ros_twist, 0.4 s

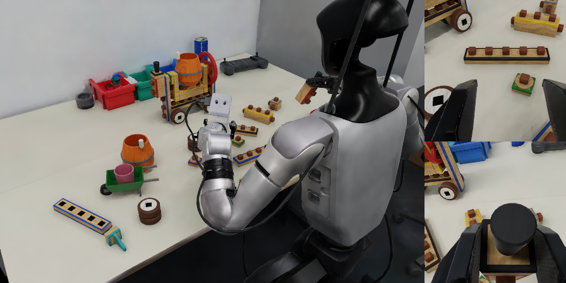R 301 -260 164, 96 16 -24, 11 -97 -21, 31. L 310 74 130, 63 -71 -31, -76 -65 -4, 44. Camera -325 574 625, 67 -49 -57, -59 -81 0

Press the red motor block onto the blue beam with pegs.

right_twist: {linear: {x: 0.070, y: 0.087, z: 0.002}, angular: {x: 0.15, y: 0.20, z: -0.37}}
right_gripper: {position: 0.000}
left_twist: {linear: {x: 0.014, y: 0.020, z: -0.015}, angular: {x: 0.40, y: -0.55, z: 0.39}}
left_gripper: {position: 0.045}
